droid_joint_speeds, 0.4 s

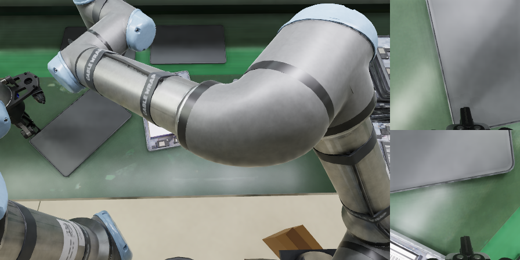R joints -39 -135 -67 -68 90 -77, 582 202 48, 0 0 -100, 79 61 -1, 0. L joints -54 -93 -131 -46 90 88, 403 433 48, 0 0 -100, -79 -61 0, 0. Camera 80 -4 747, 41 -2 -91, -2 -100 1

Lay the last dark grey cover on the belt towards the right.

[0.04, 0.03, -0.06, 0.02, 0.00, -0.08, 1.00, 0.07, 0.14, -0.14, -0.01, 0.01, -0.03, 1.00]
